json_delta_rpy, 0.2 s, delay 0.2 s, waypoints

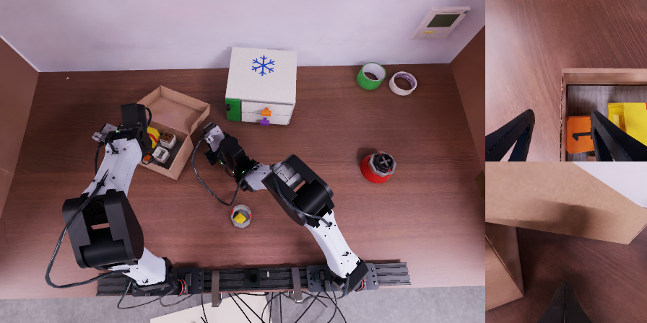R 449 153 38, 70 64 -32, 68 -73 1, 0. L 371 380 100, 22 51 -83, 91 -41 0, 50. Camera 29 34 894, 36 -1 -93, -2 -100 0

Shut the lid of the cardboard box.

{"right": {"position": {"x": 2.9, "y": -0.8, "z": -0.3}, "rotation": {"roll": 0.0, "pitch": -0.1, "yaw": -0.4}}, "left": {"position": {"x": -2.3, "y": -0.3, "z": -1.8}, "rotation": {"roll": 0.3, "pitch": 0.2, "yaw": 0.4}}}
